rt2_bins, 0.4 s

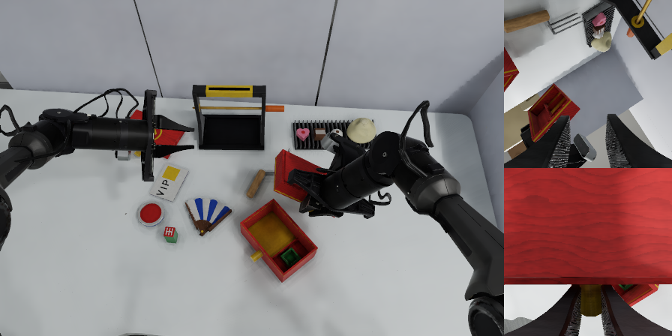R 322 -126 149, 4 44 -90, -16 -88 -44, 14. L 442 106 181, 25 -89 -39, 84 0 54, 25. Camera 11 -37 827, 50 2 -87, 5 -100 0

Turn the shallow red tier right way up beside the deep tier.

0 141 153 143 153 147 109 255 128 128 128 128 128 128 192
